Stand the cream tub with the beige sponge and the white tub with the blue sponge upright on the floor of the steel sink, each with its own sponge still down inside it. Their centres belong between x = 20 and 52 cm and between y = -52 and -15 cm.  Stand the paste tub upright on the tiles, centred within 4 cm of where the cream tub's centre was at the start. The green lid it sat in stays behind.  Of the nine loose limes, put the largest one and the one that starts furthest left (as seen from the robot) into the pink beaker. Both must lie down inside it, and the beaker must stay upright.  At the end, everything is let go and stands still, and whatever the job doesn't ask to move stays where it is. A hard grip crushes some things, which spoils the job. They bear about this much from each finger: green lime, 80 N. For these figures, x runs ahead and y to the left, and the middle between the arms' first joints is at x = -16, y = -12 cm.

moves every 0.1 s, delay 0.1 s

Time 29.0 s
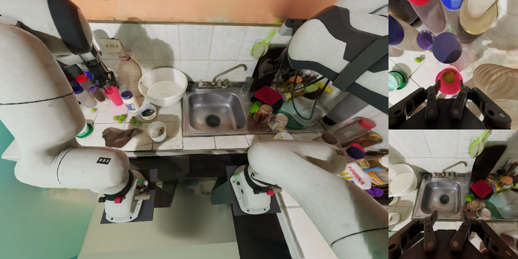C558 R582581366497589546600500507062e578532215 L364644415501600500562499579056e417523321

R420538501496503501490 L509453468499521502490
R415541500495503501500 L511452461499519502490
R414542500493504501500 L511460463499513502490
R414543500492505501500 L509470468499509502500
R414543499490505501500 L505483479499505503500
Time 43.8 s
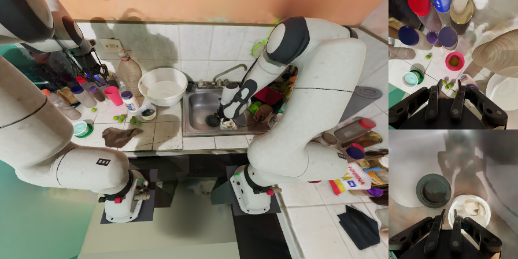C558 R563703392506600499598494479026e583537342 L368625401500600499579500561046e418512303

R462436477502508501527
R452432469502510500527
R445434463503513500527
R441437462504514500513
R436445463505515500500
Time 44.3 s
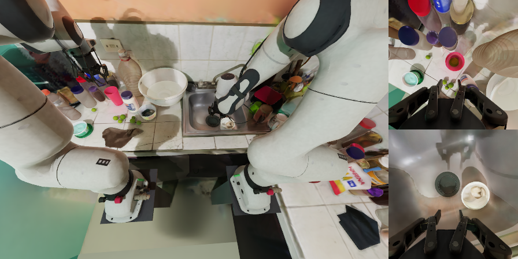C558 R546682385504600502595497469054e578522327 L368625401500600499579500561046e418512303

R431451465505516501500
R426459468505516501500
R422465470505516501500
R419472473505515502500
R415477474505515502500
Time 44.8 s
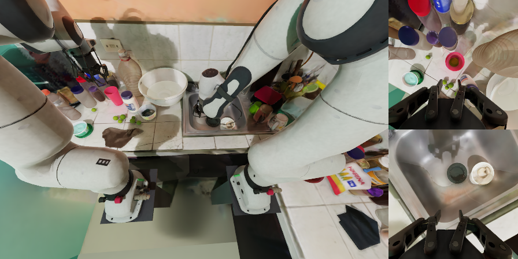C558 R517665370504599509587501451054e566512309 L368625401500600499579500561046e418512303

R412481478505515503500
R409483483505515503500
R405485491505515503500
R403489497505515502500
R400494505504514503500
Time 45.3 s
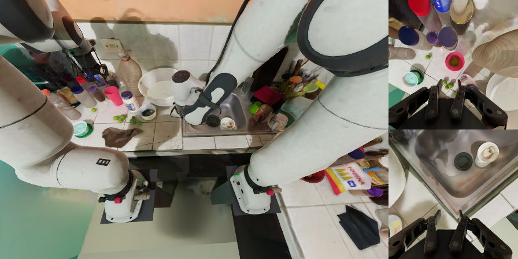C558 R488656360504598517576508436054e557512305 L368625401500600499579500561046e418512303

R398500512503514503500
R398505521502513503500
R398508527501512502500
R403511532501510501500
R408512535501509501500
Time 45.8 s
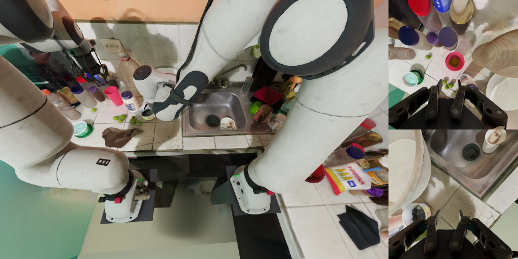C558 R459651363504598521567513427054e546518310 L368625401500600499579500561046e418512303

R424514532500507501500
R438514527500505501500
R459515518500504500500
R473514511
R482512505
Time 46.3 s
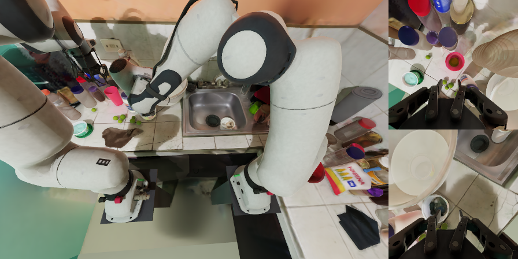C558 R438651372504597522562515423054e534530317 L368625401500600499579500561046e418512303

R486510502
R488510501
R488510501
R489510501
R491508501
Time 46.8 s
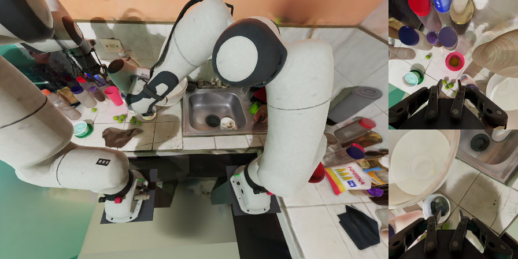C558 R436653373505597522561514422054e532532318 L368625401500600499579500561046e418512303

R494504502
R498501502
R501498502
R502497500
R502497499
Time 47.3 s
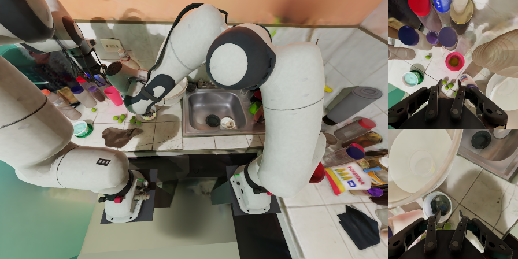C558 R434655373505597522560514421054e530535319 L368625401500600499579500561046e418512303

R503497499
R503497499
R503497499
R503497499
R503497499
R503498499
R503498498
R503499498
R503499498
R502500498
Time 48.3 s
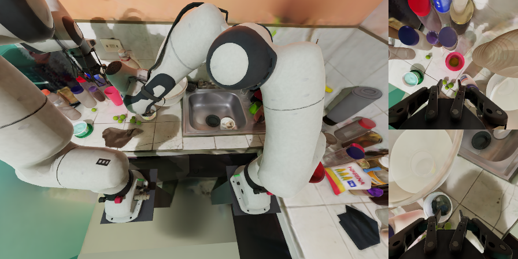C558 R434654373505597522560515421054e530534319 L368625401500600499579500561046e418512303

R502500499
hold
hold
hold
hold
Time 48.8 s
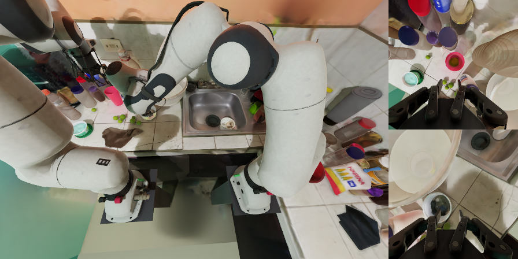C558 R435654373506597522560514422054e530534319 L368625401500600499579500561046e418512303

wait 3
R498500499
R499512502
R500524505
R500536508
R499546512
R497543511
R494536510
R492523507
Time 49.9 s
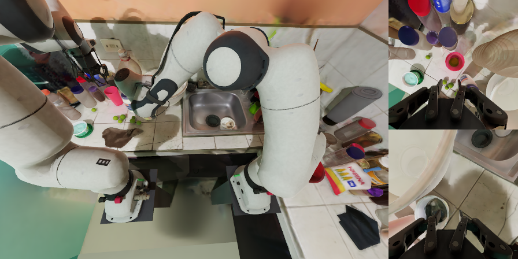C558 R438665375506598521561513422054e529537321 L368625401500600499579500561046e418512303

R490513507
R489507507
R489506507
R490507506
R490507506
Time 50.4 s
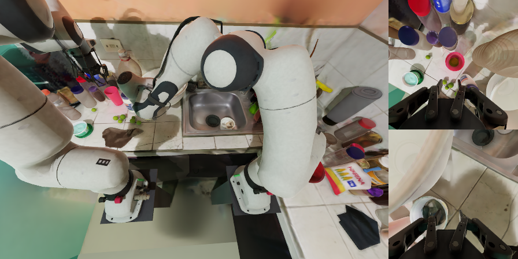C558 R438667375505598521561513422054e528539322 L368625401500600499579500561046e418512303

R491508505501500501460
R493508504501500501460
R495506502501500500460
R498503501500501500464
R499500500500500500481
